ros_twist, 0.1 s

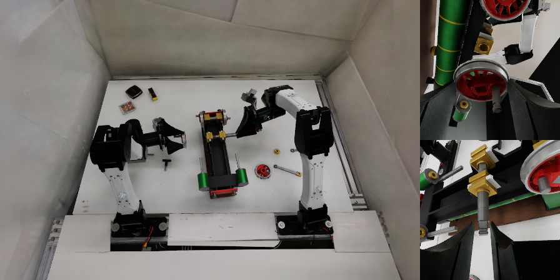R 339 -77 134, -26 94 -22, 83 10 -55, 22. L 319 158 122, 23 -97 -4, 34 4 94, 66. Camera -178 44 953, 51 0 -86, -1 -100 0

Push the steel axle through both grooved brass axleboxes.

right_twist: {linear: {x: -0.004, y: 0.000, z: 0.002}, angular: {x: 0.00, y: 0.06, z: 0.00}}
right_gripper: {position: 0.000}
left_twist: {linear: {x: 0.000, y: 0.000, z: 0.000}, angular: {x: 0.00, y: 0.00, z: 0.00}}
left_gripper: {position: 0.051}
